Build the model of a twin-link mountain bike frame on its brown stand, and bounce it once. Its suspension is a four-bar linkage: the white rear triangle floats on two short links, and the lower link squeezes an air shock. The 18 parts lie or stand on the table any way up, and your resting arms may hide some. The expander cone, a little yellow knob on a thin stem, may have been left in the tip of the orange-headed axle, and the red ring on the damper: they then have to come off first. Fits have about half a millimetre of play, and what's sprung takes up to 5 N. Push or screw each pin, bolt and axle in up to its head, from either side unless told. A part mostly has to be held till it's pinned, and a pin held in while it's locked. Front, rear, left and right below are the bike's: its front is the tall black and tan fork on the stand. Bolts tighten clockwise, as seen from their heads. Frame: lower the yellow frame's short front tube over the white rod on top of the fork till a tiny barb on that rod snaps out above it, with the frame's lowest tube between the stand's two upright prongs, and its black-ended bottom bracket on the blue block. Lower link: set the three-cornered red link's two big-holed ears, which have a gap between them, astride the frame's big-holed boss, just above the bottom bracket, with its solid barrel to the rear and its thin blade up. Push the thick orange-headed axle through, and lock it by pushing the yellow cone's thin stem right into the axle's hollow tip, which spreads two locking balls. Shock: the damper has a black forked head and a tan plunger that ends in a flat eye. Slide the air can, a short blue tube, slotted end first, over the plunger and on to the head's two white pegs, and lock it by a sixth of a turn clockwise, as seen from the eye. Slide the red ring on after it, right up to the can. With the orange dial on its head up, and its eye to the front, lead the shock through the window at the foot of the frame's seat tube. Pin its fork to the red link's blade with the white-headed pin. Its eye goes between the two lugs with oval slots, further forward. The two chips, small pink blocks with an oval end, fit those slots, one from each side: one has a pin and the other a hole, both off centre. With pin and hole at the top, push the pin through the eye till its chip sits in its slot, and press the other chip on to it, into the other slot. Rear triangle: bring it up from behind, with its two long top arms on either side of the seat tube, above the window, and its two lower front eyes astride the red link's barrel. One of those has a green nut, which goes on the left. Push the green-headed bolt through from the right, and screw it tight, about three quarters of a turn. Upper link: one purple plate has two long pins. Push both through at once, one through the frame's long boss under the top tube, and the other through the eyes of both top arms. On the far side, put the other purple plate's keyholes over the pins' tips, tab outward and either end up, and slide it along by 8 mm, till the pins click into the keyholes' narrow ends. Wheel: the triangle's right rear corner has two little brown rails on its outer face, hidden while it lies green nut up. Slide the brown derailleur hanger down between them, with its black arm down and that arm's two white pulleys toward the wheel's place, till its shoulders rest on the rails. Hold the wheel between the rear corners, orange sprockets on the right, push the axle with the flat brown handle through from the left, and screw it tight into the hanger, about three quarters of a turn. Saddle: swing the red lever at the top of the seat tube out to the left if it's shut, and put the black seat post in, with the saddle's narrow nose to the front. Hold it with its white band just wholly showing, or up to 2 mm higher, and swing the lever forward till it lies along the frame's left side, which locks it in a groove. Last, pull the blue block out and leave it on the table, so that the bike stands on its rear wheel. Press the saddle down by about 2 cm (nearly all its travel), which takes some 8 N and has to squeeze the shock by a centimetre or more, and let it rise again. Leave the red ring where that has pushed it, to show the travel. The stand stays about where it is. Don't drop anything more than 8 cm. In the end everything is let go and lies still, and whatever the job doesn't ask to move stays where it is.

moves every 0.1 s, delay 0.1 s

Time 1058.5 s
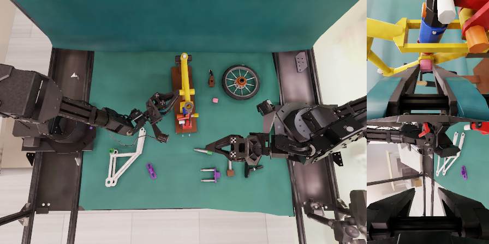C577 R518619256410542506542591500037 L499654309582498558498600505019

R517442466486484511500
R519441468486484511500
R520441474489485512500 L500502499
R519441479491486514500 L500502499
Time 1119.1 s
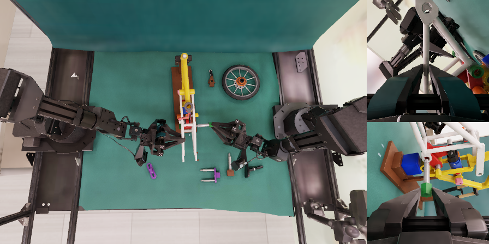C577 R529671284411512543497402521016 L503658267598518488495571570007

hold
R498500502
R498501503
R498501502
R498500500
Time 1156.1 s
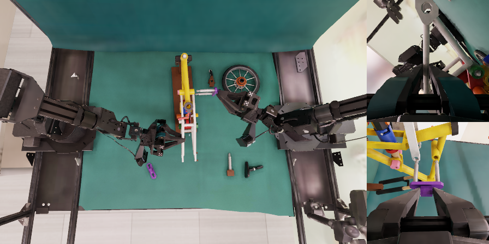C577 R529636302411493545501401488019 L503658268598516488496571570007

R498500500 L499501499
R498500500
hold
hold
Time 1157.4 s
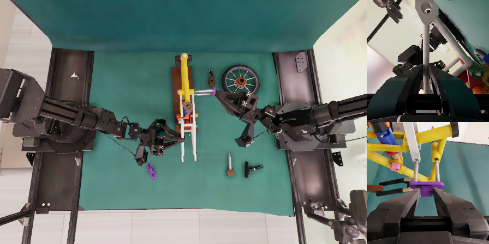C577 R527636302411494544501401488019 L503658268598516489497570571007

R497500500
R497501500
R497502500
R496501500
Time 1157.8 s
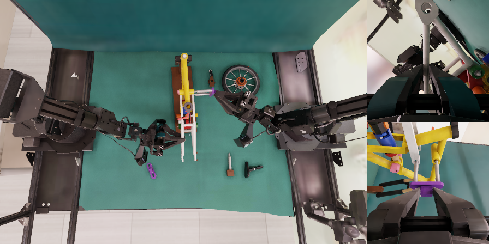C577 R526636302411494544501401488019 L503658268598516489497570571007

R496500500
R496500500
R496501500
R495501500
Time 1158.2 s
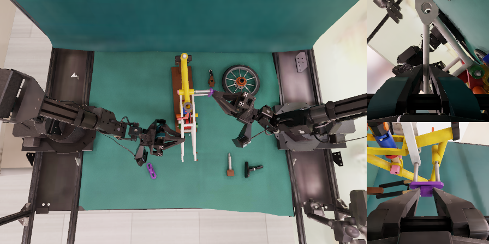C577 R525637302411494544501401488019 L503658267598516489497570571007

R495500501
R494500501
R493500501
R493500501
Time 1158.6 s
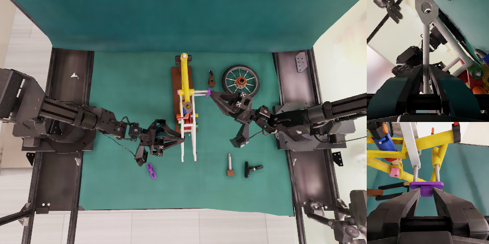C577 R523637302411494544501401488019 L503658267598516489497570571007

R493500500
R493500501
R493500501
R494500500
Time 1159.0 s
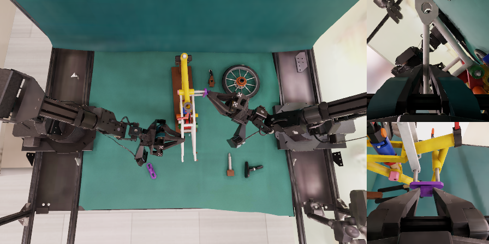C577 R521637302411494544501401488019 L503658267598516489497570571007

R494499501
R495500500
R496500501
R498500501
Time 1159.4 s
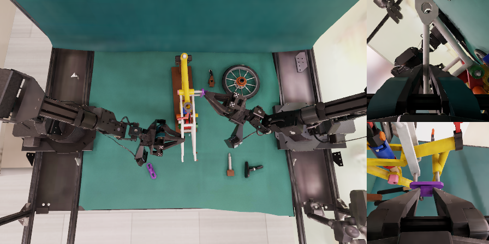C577 R519637301411494544501401488019 L503658267598516489497570571007

hold
hold
hold
hold
L500499500500500500514
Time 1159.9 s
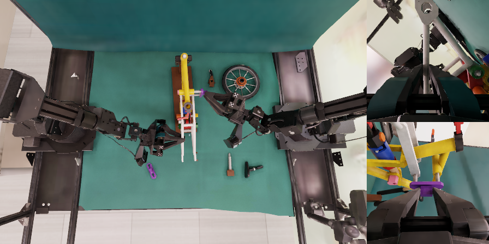C577 R518636301411494544501401488019 L503658267598516489497570571007

L499498501500500500514
L500498500500500499511
hold
hold
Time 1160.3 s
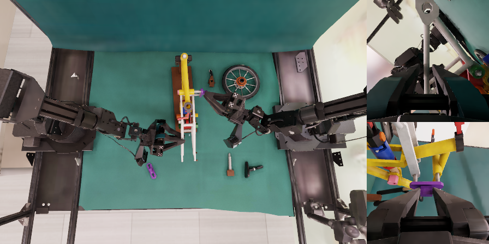C577 R518637302411494544500401488019 L503658267598516488497570571019

hold
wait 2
R500500501501501499490
R499500501501501498490
hold
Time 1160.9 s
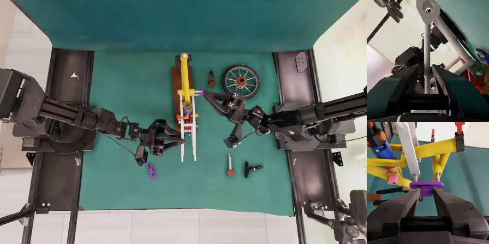C577 R518636302411494544500401487019 L503658268598516489497570571019

R498500500
R498501500
R497500500
R496501500
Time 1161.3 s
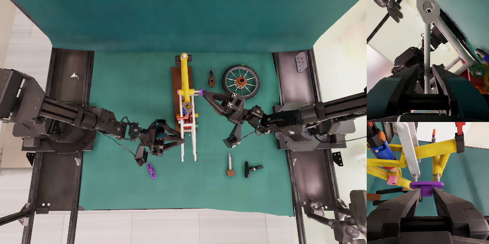C577 R518636302411495545499401487019 L503658268598516489497570571019

R496501500
R496501500
R496501500
R495501500
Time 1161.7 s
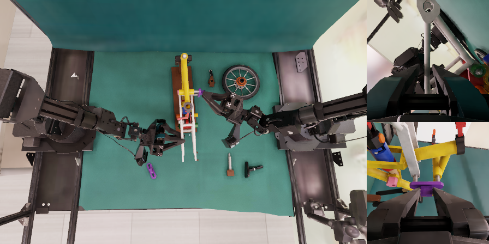C577 R517636302411495545499401487019 L503658268598516489497570571019

R495501500
R495501500
R495501500
R494501500
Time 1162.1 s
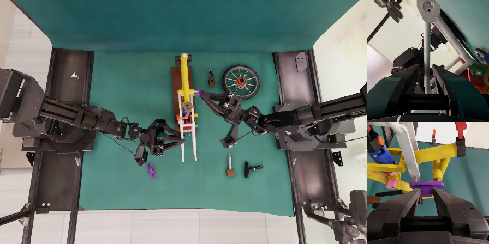C577 R515636301411495545499401487019 L503658268598516489497570571019

R495501500
R495501500
R500500500
R500500500
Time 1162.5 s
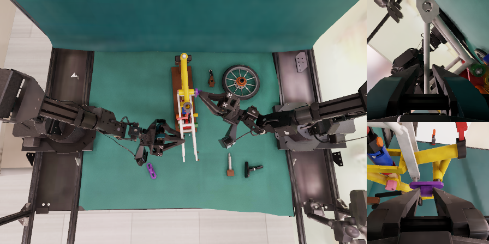C577 R514636301411495545499401487019 L503658268598516489497570571019

R501500499
hold
L495499501
L489498501
L484497502
L482497502
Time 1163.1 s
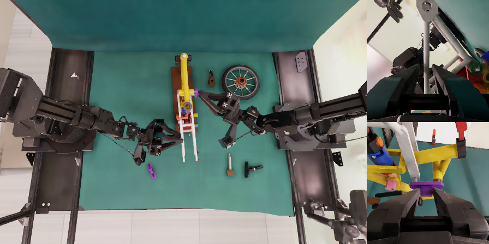C577 R514636301411495545499401487019 L501658268598516489497570571019

L478496506497500500481
L474496509494500500481
L479495517488499500493
L486495524484497500500
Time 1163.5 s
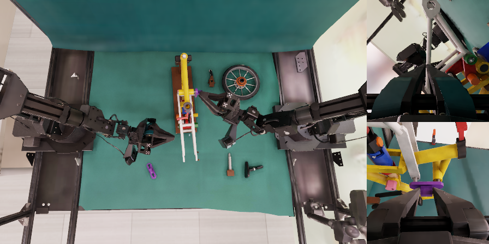C577 R514636301411495545499401487019 L493656269598515487498574568000

L494491530482494499500
L498488530482492498500
L499486531482491497500
L499487530482491497500
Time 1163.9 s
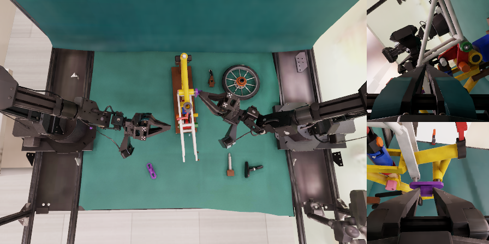C577 R514636301411495545499401487019 L491651279599510492496588547000

L499486532482490496500
L498487530483491496500
L498492522488494497500
L499493520490495497500
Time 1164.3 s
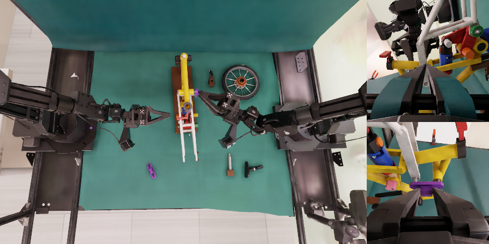C577 R514636301411495545499401487019 L491647287600504499496595531000

L500495518491495498500
L500494517491495498500
L501495514493496498500
L504496511495497498500
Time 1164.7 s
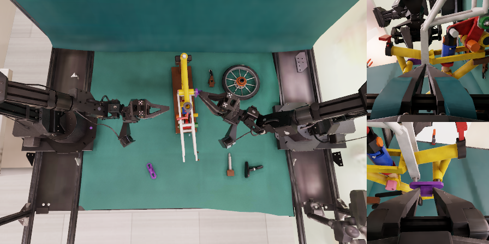C577 R514636301411495545499401487019 L490645291600502503498598521000

L506498510496498499500
L509497510496498499500
L510499510496498499500
L510501509496498500500
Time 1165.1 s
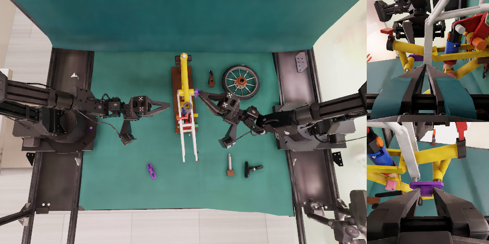C577 R514636301411495545499401487019 L492643293600500505500599517000

L508501507497498500500
L506502506
L505503506
L504503505
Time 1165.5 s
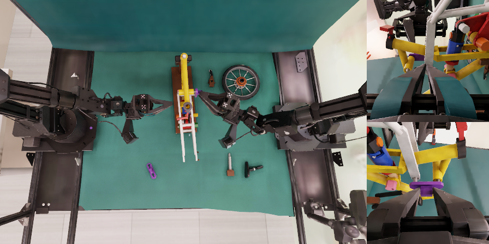C577 R514636301411495545499401487019 L493642294600499505500599515000

L504503505
L503504505
L502503505
L502500503
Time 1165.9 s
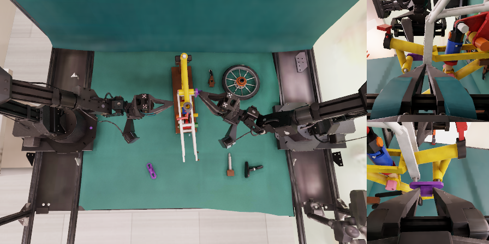C577 R514636301411495545499401487019 L494643295600500506499599515000

hold
hold
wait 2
L503500500
L506501500
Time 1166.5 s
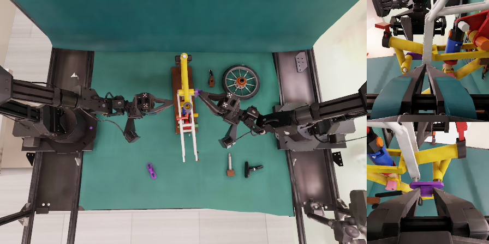C577 R514636301411495545499401487019 L494643295600500507499599514000

L507500500
L507500499
L506500500
L504500499
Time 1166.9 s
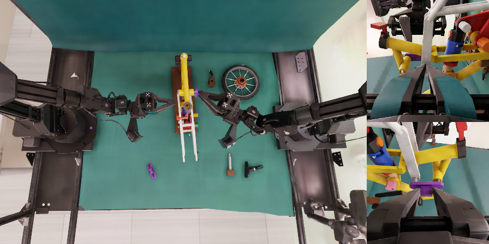C577 R514636301411495545499401487019 L497643296600500507499599514000

L503500498
L503499498
L503499499
L504499498
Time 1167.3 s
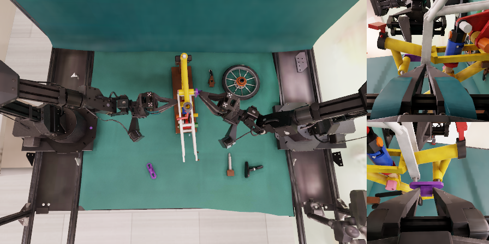C577 R514636301411495545499401487019 L497643296600500507499599514000

L505499499
L504500498
L503500498
L503499498
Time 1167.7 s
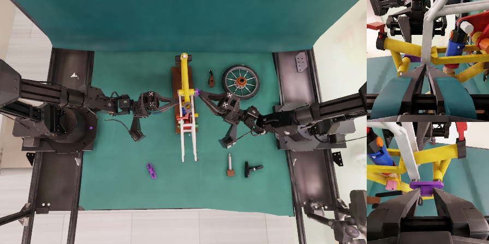C577 R514636301411495545499401487019 L498643297600500507499599514000

L503500498
L503499498
L503500497
L502500497
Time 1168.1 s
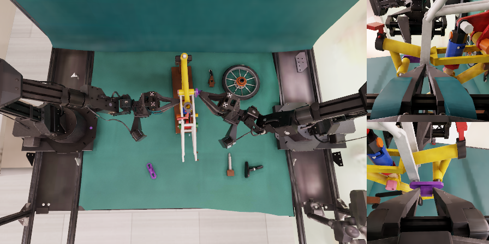C577 R514636302411495545499401487019 L499643297600500508499599514000

L500500500
hold
hold
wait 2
R499500499
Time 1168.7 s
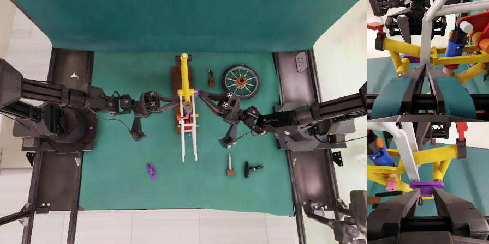C577 R514636302411495545499401487019 L499643297600500507499599514000

R497500499
R496499499
R495499499
R494500499
R500500500
hold
hold
R501500500
R502500499
R502501500
hold
R502501499
R500500500
R499500500
R498501500
R497500500
R496501499
R494501499
R493501499
R500500500
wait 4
R500501499500500502490
R500501499500499503490
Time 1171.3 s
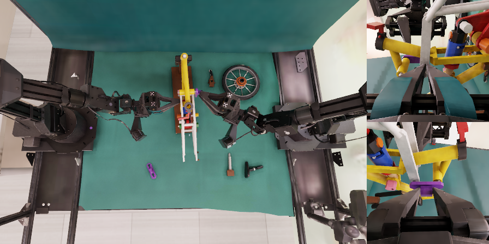C577 R514636302411495545498401486019 L499643297600500507499599514000

R500501499500499504490
R499501500500500503490
R498501500500500503490
R498501500
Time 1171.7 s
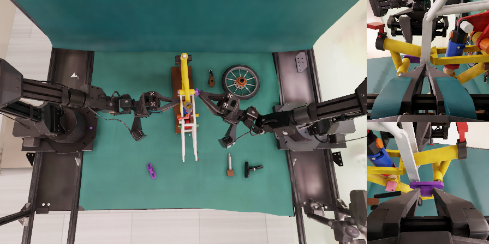C577 R514637302411492545502401486019 L499643297600500507499599514000

R498500500
R497500499
R496500499
R496500499499500500490
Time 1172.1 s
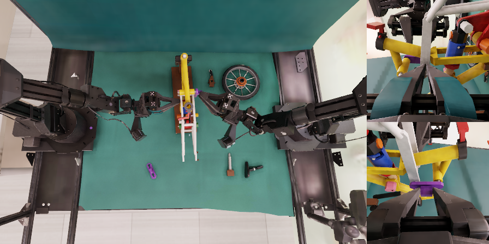C577 R514637302411491545503401485019 L499643297600500507499599514000

R495500499
R495500500
R500500500500500500490
hold
R501501499
R502501499
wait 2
R500500499
R499500499
R498500499
R497499499
R496499499500500499490
R495500499
R494500499
R500500500
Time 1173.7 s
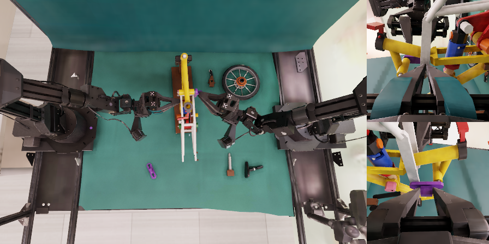C577 R514637301411492545502401485019 L499643297600500507499599514000

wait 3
R498500499
R498500499
R497500500500501499490
R496500500
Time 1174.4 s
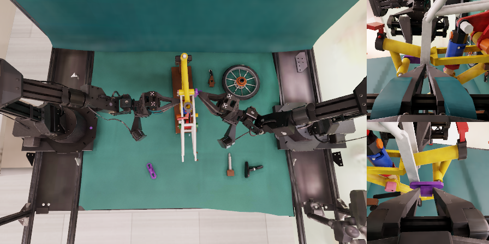C577 R514637301411492545501401485019 L499643297600500507499599514000

R495500500
R494500499500501499490
R494500499
R493500499
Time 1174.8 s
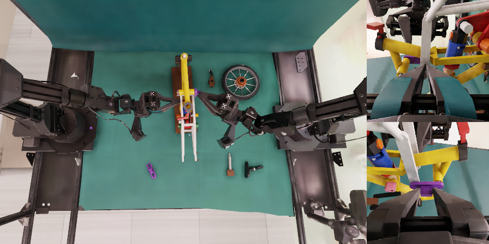C577 R514636301411493546500401485019 L499643297600500507499599514000

R500500500
R500500500
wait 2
L497500500
L494500500
R498501500 L490500499
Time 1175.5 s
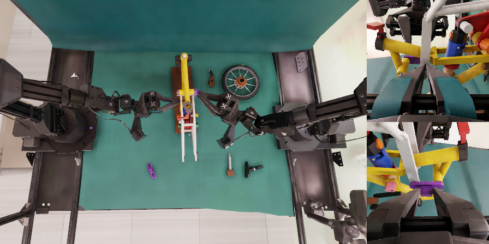C577 R514636301411493546500401485019 L499643297600500507499599514000

R497501500 L485499500
R497501500 L485498500
R497501500 L486498501
R497501500 L487499501
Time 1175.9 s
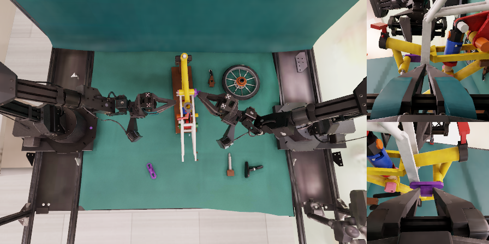C577 R513636301411493546500401485019 L495643295600500506499599514000

R497501500 L489500502
R497501500 L490500502
R496501500 L489500503
R497501500 L489500504
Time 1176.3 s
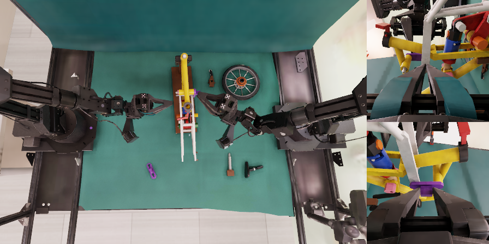C577 R513636301411493546500401485019 L492643295600500506499599515000

R498500500 L493500503
R498500500 L495500504
R498500500 L497500504
R498501500 L497500503
